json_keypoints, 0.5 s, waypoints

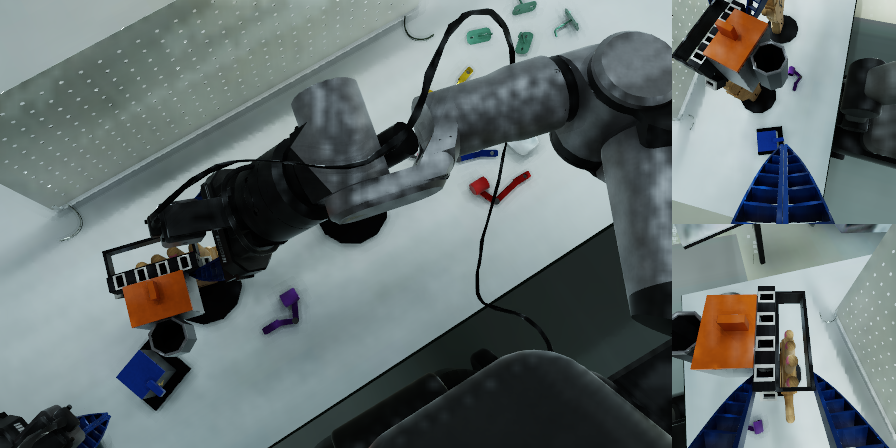R 386 91 284, 19 66 -73, 97 -26 1, 54. L 261 274 321, 14 -55 -82, -97 -26 0, 0. Camera 189 9 1055, 17 -10 -98, -53 -85 0
{"right": {"points": [363.2, 11.8, 371.0, 350.0, 100.7, 283.4, 421.1, 81.4, 284.1]}, "left": {"points": [243.5, 340.4, 419.6, 251.2, 271.5, 321.2, 270.5, 276.6, 321.1]}}

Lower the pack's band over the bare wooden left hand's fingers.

{"right": {"points": [364.1, 7.5, 286.4, 370.6, 91.0, 198.9, 402.4, 82.2, 199.2]}, "left": {"points": [243.3, 340.6, 419.6, 251.2, 271.6, 321.3, 270.5, 276.7, 321.2]}}
